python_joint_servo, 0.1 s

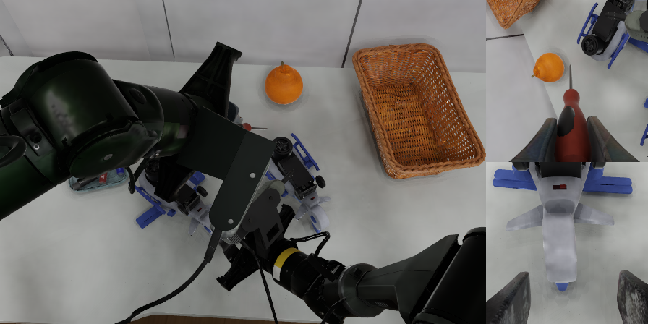R joints 54 116 -35 2 -42 1, 257 38 73, 48 65 -59, 80 -60 -1, 45. L joints -52 82 -84 13 59 66, 279 37 360, 53 -33 -78, -70 36 -62, 18. Camera 16 0 761, 48 4 -88, 7 -100 0
right.servo_j([0.935, 2.026, -0.605, 0.032, -0.725, 0.014])
right.gripper.move(0.045)
left.servo_j([-0.912, 1.428, -1.469, 0.230, 1.023, 1.152])
left.gripper.move(0.018)

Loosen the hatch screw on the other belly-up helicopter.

right.servo_j([0.803, 1.891, -0.360, -0.062, -0.863, 0.119])
left.servo_j([-0.929, 1.469, -1.485, 0.183, 0.987, 1.489])
left.gripper.move(0.000)
